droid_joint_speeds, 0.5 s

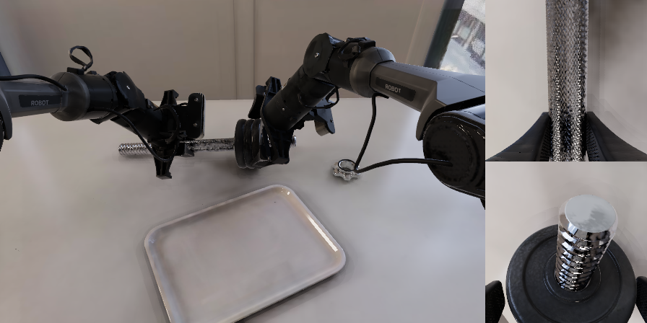R joints 20 141 -122 26 50 90, 540 -38 66, 34 46 -82, -92 -3 -39, 100. L joints -16 137 -104 -32 28 106, 561 99 34, 50 -34 -79, -84 4 -55, 25. Camera -2 -16 460, 77 1 -64, 0 -100 -2

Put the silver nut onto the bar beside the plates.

[0.01, -0.39, 0.59, -0.25, -0.40, -0.49, 0.00, 0.00, 0.00, 0.01, -0.01, -0.01, 0.01, 1.00]
